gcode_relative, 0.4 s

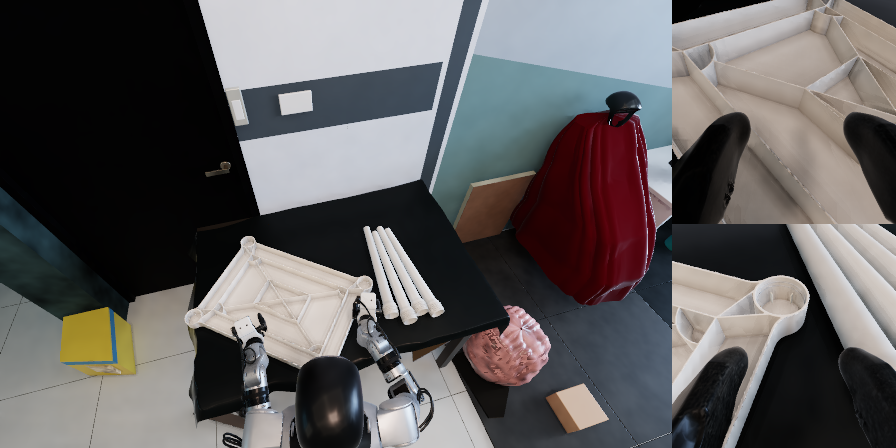R 398 -134 86, 87 -12 -48, -14 -99 0, 51. L 348 257 93, 87 30 -40, 38 -92 14, 51. Camera -105 -16 1107, 64 -2 -77, -5 -100 -1

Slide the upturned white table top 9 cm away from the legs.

T1 G91 G1 X1.2 Y12.9 Z-4.1 A2.2 B9.6 C-5.4 S41.0
T2 G91 G1 X-12.7 Y30.7 Z-6.2 A-2.0 B7.5 C13.4 S41.1
